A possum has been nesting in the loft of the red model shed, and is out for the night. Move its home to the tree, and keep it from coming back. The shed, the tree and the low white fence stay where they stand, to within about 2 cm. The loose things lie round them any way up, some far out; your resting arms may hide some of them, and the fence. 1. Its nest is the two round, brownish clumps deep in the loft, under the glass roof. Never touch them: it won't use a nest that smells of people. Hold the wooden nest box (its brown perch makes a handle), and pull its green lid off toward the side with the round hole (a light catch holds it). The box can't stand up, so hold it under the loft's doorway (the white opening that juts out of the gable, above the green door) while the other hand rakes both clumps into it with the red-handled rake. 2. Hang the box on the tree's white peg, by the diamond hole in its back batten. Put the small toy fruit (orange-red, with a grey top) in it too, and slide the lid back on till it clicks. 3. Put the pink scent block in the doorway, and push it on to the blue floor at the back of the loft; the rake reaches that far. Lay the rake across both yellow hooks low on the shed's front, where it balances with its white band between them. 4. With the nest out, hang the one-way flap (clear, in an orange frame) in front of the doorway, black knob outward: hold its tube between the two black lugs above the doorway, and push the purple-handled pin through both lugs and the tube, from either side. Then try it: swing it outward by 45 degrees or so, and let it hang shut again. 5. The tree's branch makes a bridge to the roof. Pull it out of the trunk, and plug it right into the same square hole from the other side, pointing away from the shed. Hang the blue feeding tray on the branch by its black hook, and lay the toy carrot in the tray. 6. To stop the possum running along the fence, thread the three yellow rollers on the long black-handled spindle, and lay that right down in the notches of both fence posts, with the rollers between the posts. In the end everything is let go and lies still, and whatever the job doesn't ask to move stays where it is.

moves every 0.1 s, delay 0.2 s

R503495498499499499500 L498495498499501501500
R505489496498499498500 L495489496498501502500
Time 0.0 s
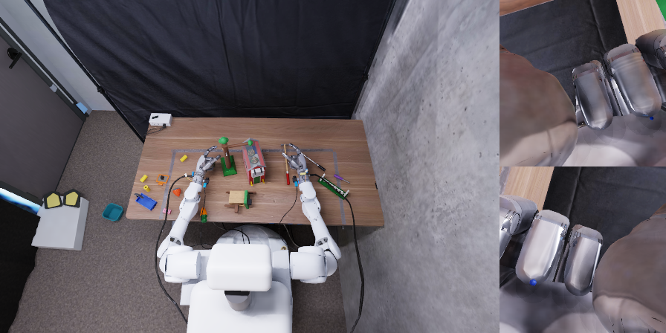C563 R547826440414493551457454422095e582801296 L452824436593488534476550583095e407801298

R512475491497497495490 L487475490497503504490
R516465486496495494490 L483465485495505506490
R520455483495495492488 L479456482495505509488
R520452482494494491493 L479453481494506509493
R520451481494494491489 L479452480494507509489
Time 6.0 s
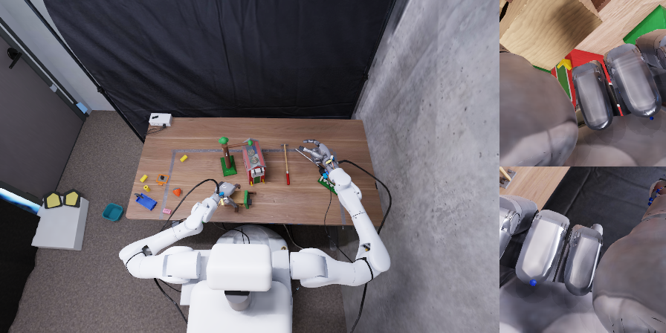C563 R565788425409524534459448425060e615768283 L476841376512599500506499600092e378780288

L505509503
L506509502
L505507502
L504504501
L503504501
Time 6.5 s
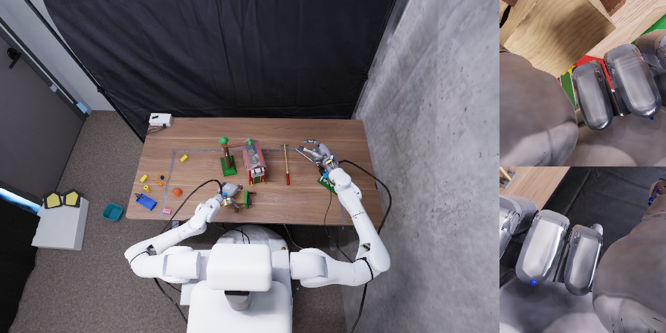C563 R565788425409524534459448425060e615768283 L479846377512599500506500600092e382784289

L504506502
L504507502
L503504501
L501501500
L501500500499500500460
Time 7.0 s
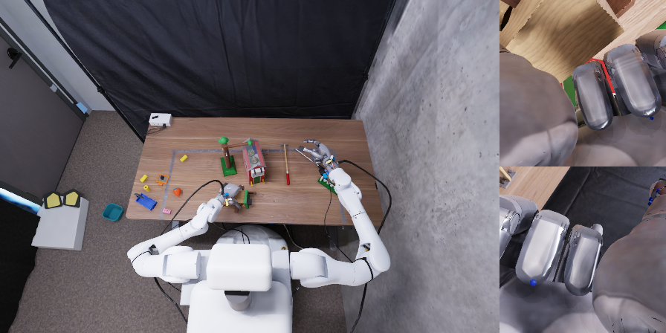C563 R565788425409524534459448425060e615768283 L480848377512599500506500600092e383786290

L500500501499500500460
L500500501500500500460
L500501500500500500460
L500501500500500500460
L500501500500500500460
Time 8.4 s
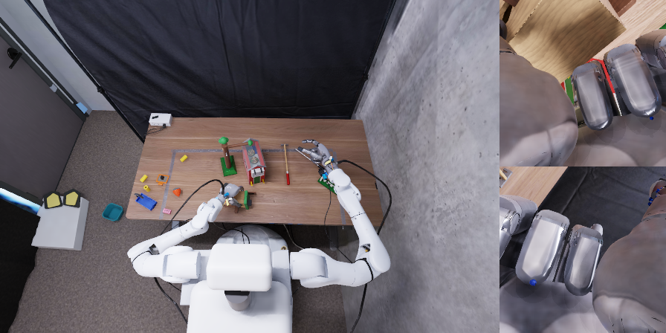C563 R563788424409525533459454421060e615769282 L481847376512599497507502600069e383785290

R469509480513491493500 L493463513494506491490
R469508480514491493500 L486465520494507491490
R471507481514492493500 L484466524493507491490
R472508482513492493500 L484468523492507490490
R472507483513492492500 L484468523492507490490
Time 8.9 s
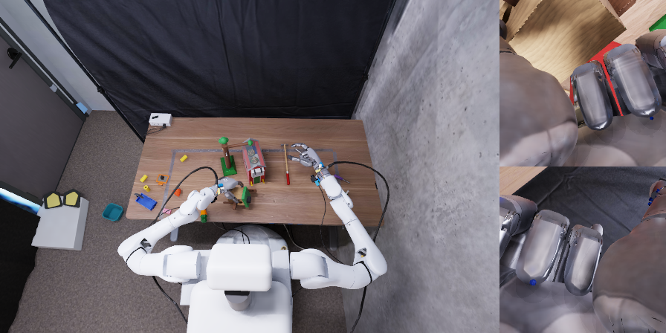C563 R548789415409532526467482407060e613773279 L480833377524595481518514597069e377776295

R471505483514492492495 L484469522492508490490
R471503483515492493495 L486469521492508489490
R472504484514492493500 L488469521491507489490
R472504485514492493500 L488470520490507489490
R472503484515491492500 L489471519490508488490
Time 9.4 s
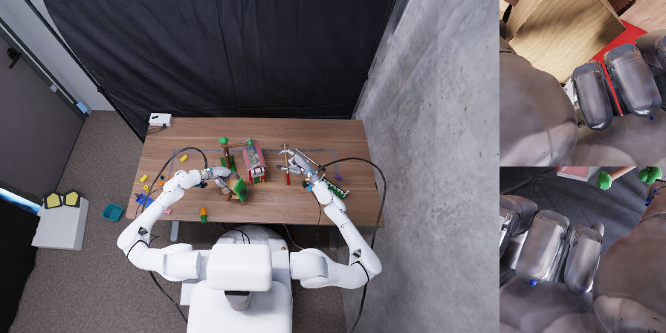C563 R533793406411540521482511402055e610778279 L474819384537583459536528589069e378773304

R471503484515491492500 L490471519491508488490
R472502485514492493500 L494481514495504494490
R471501485514492493500 L499490509
R471501484515492493500 L501495503
R471501484515492493500 L501497501
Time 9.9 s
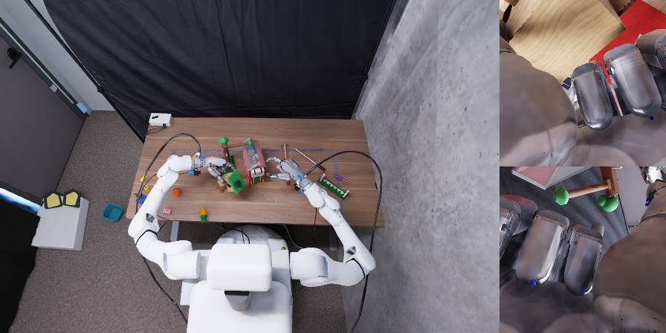C563 R518795397415549519501537407055e607783283 L469809390544569443550534579069e385774316

R471501485514491493495 L501497501
R471500485515491493495 L501497500
R474499486514493493500 L501498500
R477499488511494494500
R481497490509494496500
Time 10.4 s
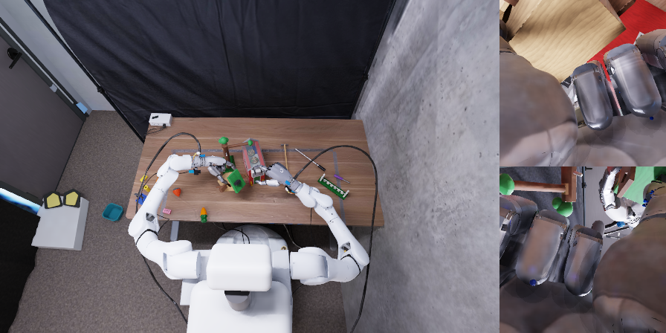C563 R504798388420557520522558422050e603786287 L469808390544569443551534579069e385774316

R488497495506497499500
R491497497505498499500
R490499496505497498500
R490498495504497498500
R492497496504498499500
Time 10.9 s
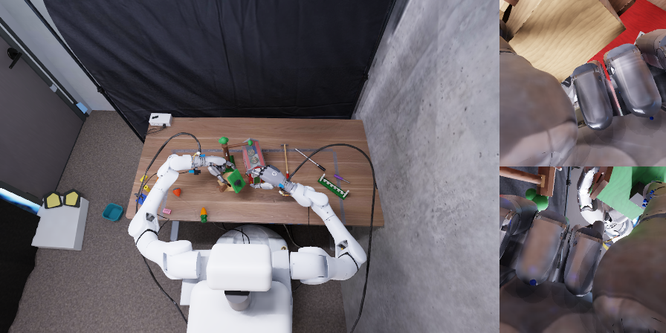C563 R497798384423560522532565431050e601788290 L469808390544569443551534579069e385774316

R492499497504498499500
R492498497503498499500
R493498497503498499500
R494498497503498499500
R496498498
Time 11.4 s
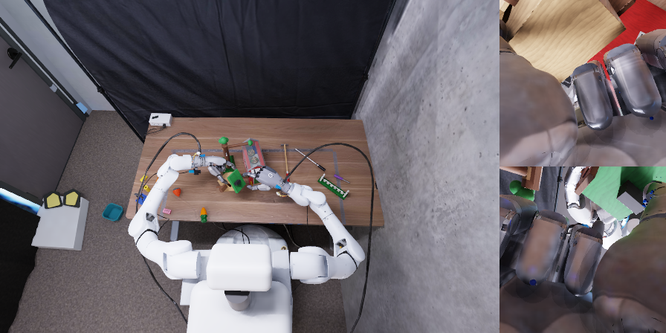C563 R493798382424562522537568437050e600788291 L469808390544569443551534579069e385774316

R497497500
R498498501
R499498501
R499498501
hold
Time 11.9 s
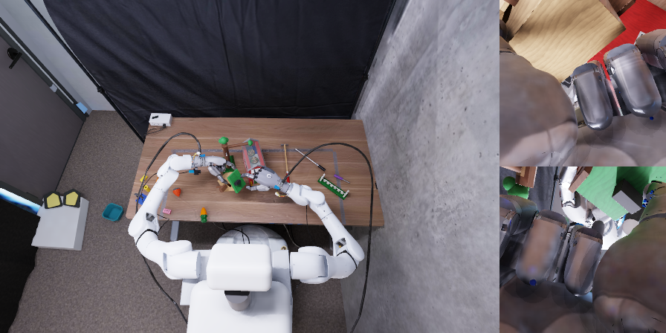C563 R492798381425562522538569439050e600789292 L470808390544569443551534579069e385774316

hold
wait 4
R498501500500500500485
R495502500500500500485
R489504499500500500490
R485504499500500500495
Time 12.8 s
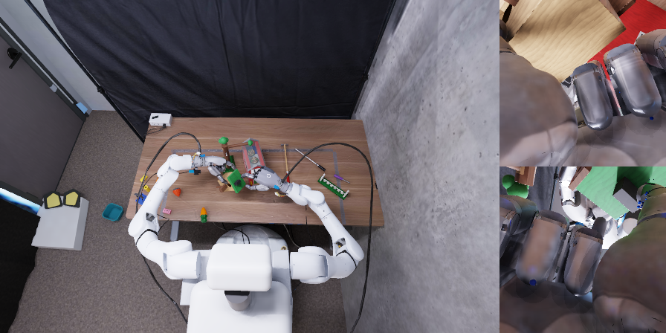C563 R491798381424561523538569439037e599789292 L470808390544569443551534579069e385774316

R487503498
R490502499
R491503499
R491503499
R492503499
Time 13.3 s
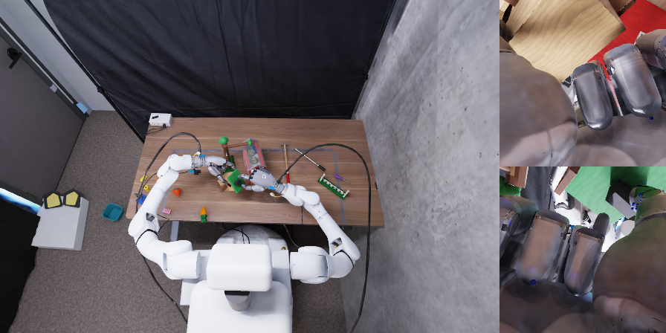C563 R486800381424561523538570439029e597792293 L470808390544569443551534579069e385774316

R493502499
R493502499
R493502499
R496501499
hold
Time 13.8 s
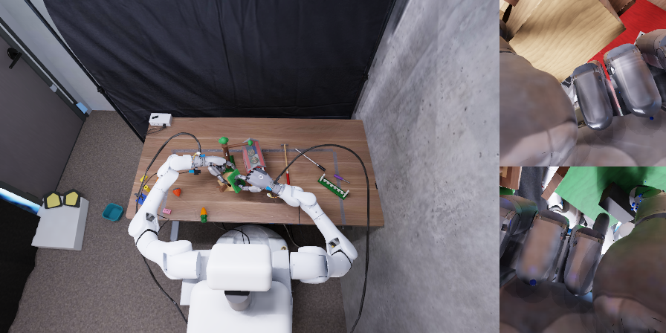C563 R482801381424561523538570439029e595793294 L470808390544569443551534579069e385774316

R500500500500500500472
R500500500500500500472
R500501500500500500491
R500501500500500500491
R500500500500500500491
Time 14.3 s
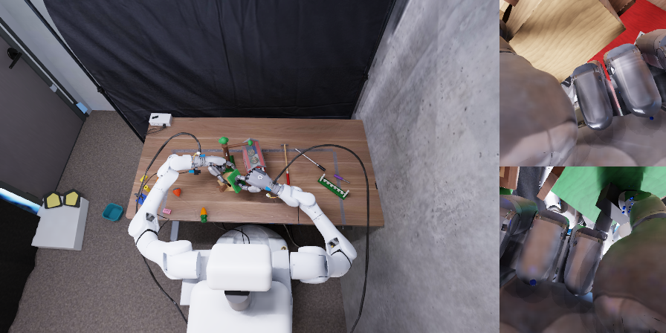C563 R481801381424561523538570439011e594793294 L469808390544569443551534579069e385774316

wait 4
R499500499
hold
R498499497
R497498495
R495497492
R494496490
R491494485
R488492479
R487491477
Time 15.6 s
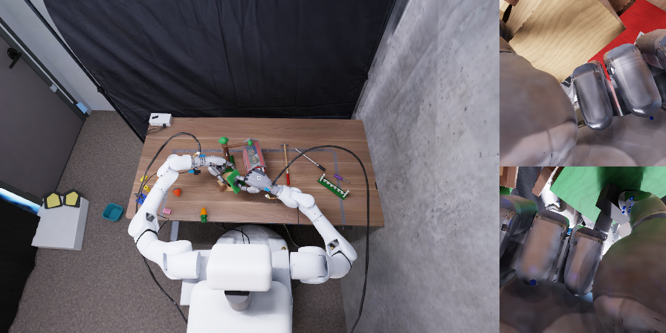C563 R480800379425561524537569438011e594794292 L469808390544569443551534579069e385774316

R489493481
R490493482
R492494484
R494495487
R497497493
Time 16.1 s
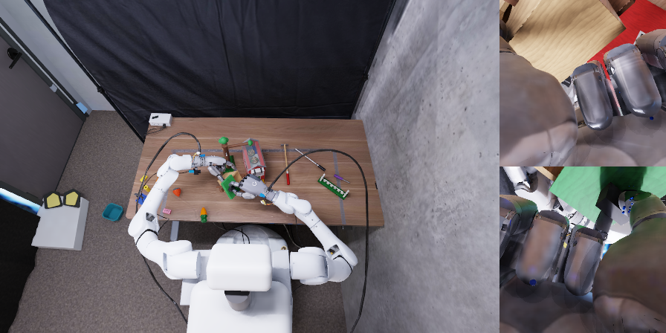C563 R474796370424561523538570439011e594795287 L469808390544569443551534579069e385774316

R497498495
R497498495
R496497493
R496497493
R496497493
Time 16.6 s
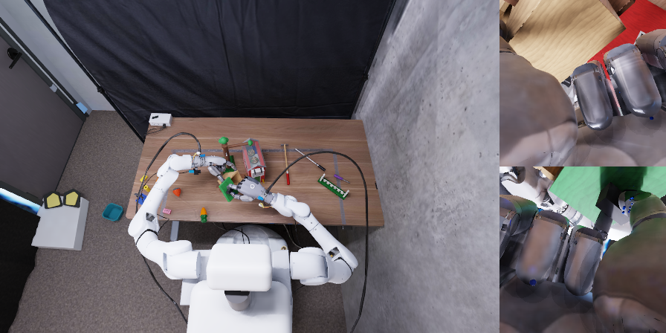C563 R472795366424561523538570439011e594795284 L469808390544569443551534579069e385774316

R497497494
R498498496
hold
hold
hold
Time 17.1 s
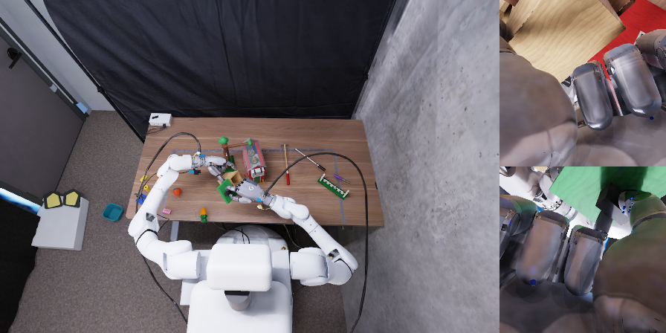C563 R471794364424561523538570439011e594796283 L469808390544569443551534579069e385774316

R502499498498501499491
R503499496495501498491
R506498492490501496491
R508497489486502494491
R510496486484503493491
R511495485484503493491
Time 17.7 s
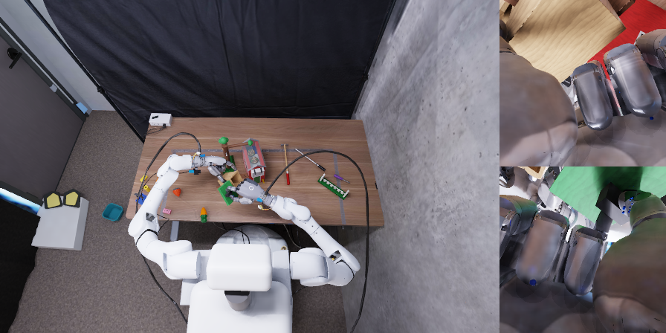C563 R472794362427566516539560431011e596794281 L469808390544569443551534579069e385774316

R516499489486503493491
R520503493489503492491
R527510499492503491491
R531514503494503491491
R533518508497503491491
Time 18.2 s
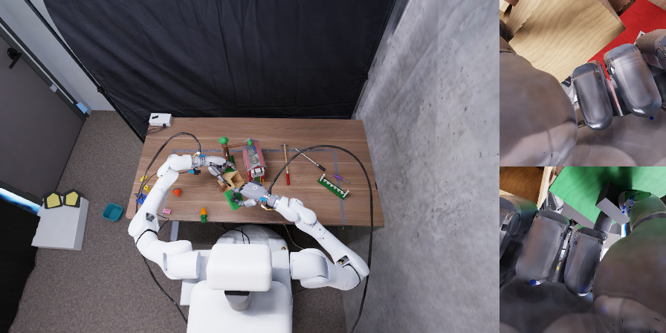C563 R480794356437577501541535416011e603788276 L469808390544569443551534579069e385774316

R532519510500502491491
R530519510501501492491
R530519510501501493491
R531519510501501493491
R532520512502502493491
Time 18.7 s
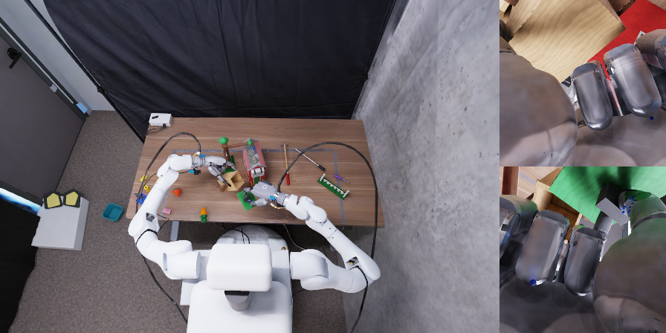C563 R494803360448586500543527414011e609780274 L469808390544569443551534579069e385774316

R522513509501502495491
R522514507501501495491
R526517508501500494491
R532521512501501493491
R522513509501501495491
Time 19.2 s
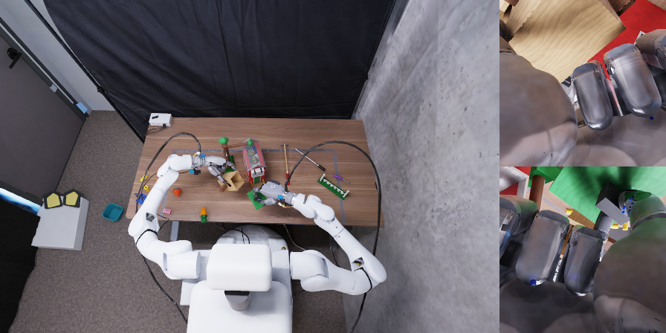C563 R507811364457590503545524414011e612775272 L469808390544569443551534579069e385774316

R522512508501501496491
R526515508501501495491
R532520511501502493491
R521513508501501496491
R521513507500500496491
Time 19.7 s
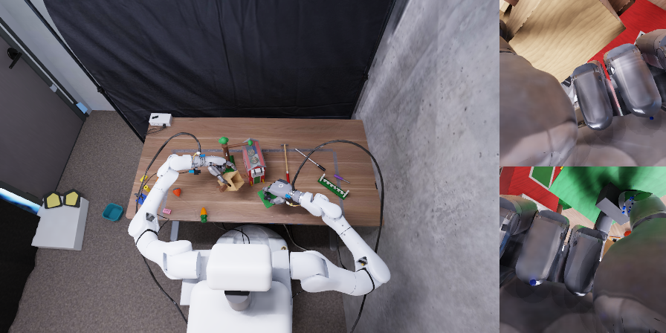C563 R520819368466594505545521413011e614771271 L469808390544569443551534579069e385774316

R527516509500500495491
R532518512501501494491
R522511509501501496491
R522512508500501496491
R526515509500501495491
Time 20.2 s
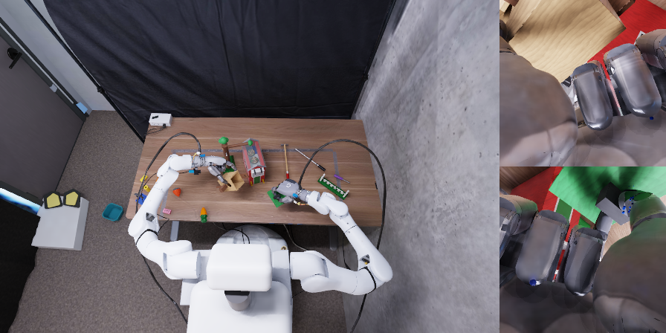C563 R532827372474596506546518413011e615769272 L469808390544569443551534579069e385774316

R532518511500501495491e499502504
R521511508500500497491e498504502
R521512509500501497491
R526515509500501496491
R532518511500501495491
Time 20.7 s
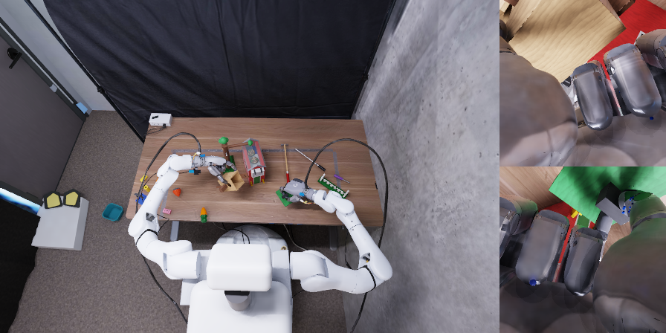C563 R544834375481598506547514413011e615769274 L469808390544569443551534579069e385774316

R522511508500501497491
R521511508500501497491
R526515509500500496491
R531517511500501495491
R522510509500501497491e497506506
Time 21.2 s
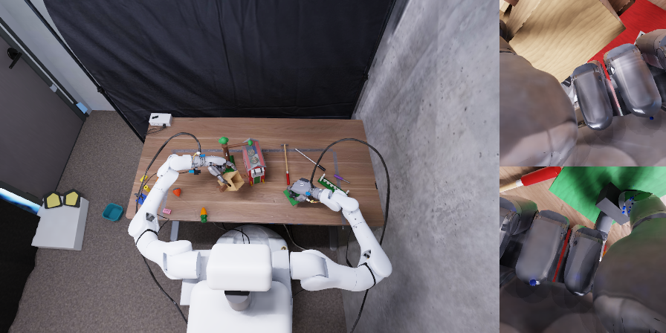C563 R556841378488599506546511412011e615769276 L469808390544569443551534579069e385774316

R517508507500501497491e497506505
R516508507
R516507507500501498491
R512506505
R509504504500500498491
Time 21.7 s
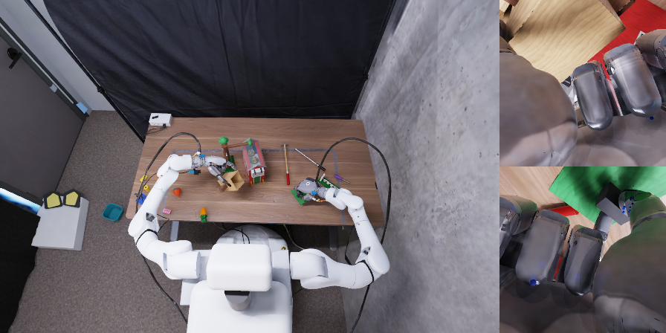C563 R566848382494600505546507411011e614770279 L469808390544569443551534579069e385774316

R508504503
R507503503
R507503503
R506502504500500499491
R506503503
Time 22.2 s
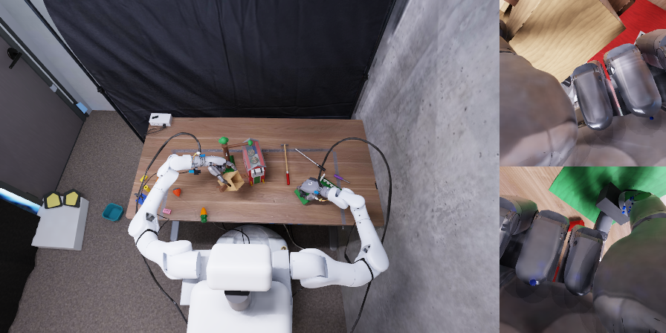C563 R571850383496600505546506411011e614771281 L469808390544569443551534579069e385774316

R504501502
R502500502
hold
hold
hold
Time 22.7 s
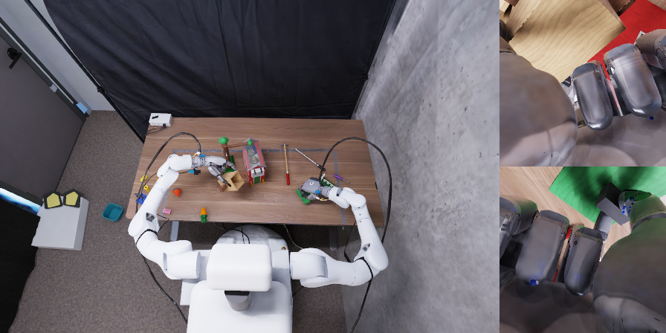C563 R573851384498600505546505411011e614771283 L469808390544569443551534579069e385774316

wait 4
R500502500
R500503500
R500506499
R500508500
R500508500
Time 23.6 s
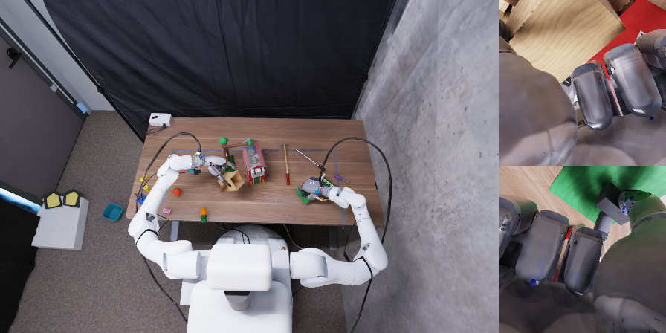C563 R573852384497600505546506411011e614771283 L469808390544569443551534579069e385774316

R500506500
R500506500
R500507500
R500507500
R500504500
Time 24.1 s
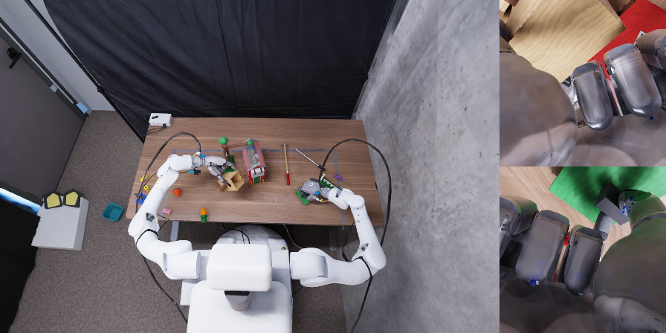C563 R573856384497600505546506411011e613773283 L469808390544569443551534579069e385774316

hold
hold
hold
L495503503502500501490
L490506506504500502490
L481512511507500504490
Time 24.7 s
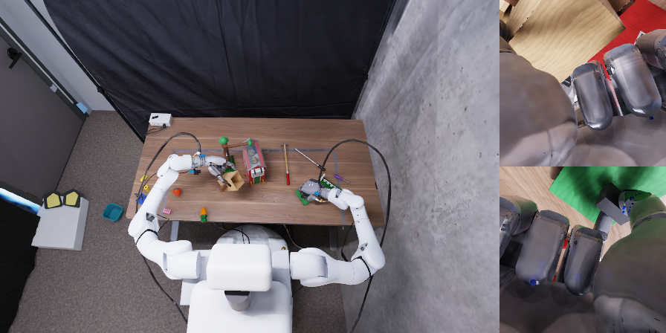C563 R573857384497600505546506411011e612774284 L469808390544570443551533579069e385774316

L474516514509501506490
L476514513508501506490
L476513514508500505490
L475515515509501506490
L473517515509501506490
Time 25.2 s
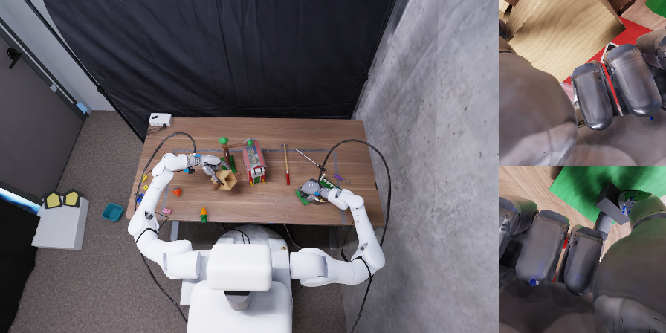C563 R573857384497600505546506411011e612774284 L459815396536580452549527583069e385773317

L474516516510501506490
L473517516510500506490
L474516515509500506490
L473516515509501506490
L473515516510501506490
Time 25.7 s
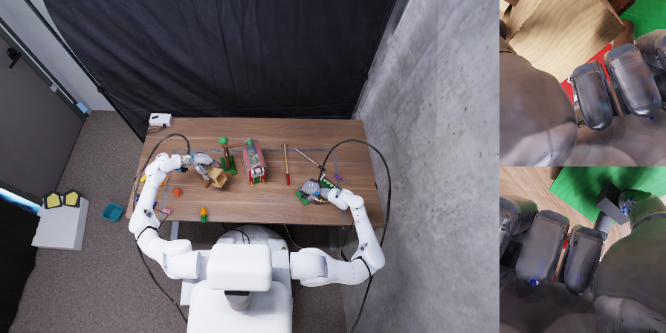C563 R573857384497600505546506411011e612774284 L445825403525591466548519586069e386772320

L474515516510501506490
L474515516510501506490
L474514517510500506490
L476512516509500505490
L486506510506500502490
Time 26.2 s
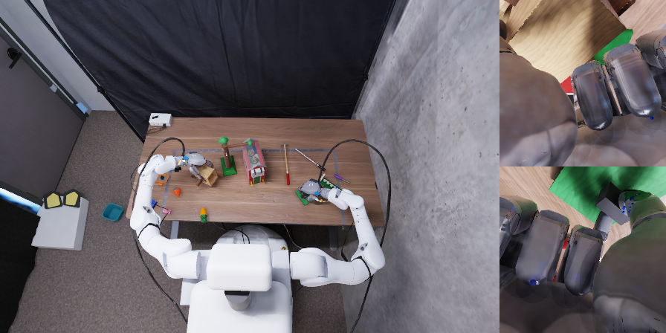C563 R573857384497600505546506411011e612774284 L431835410513598482548509587069e388770323

L489504508504500502490
L488505508505501503490
L488506508505501502490
L492504506504500501490
L494503505502500501490
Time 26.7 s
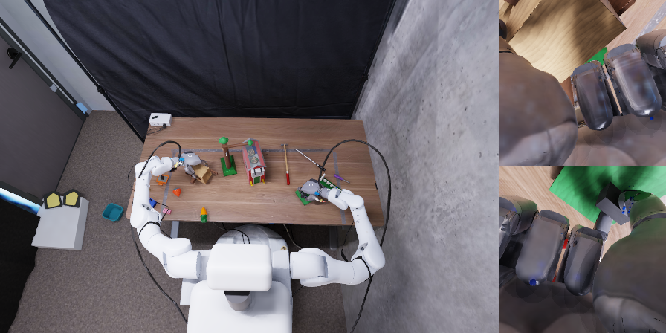C563 R573857384497600505546506411011e612774284 L423839415506600493548503587069e388768325

L494504504502500502490e497494502
L495503503e497494501
L493504502502501502490
L493504503502501502490
L494502503502500501490
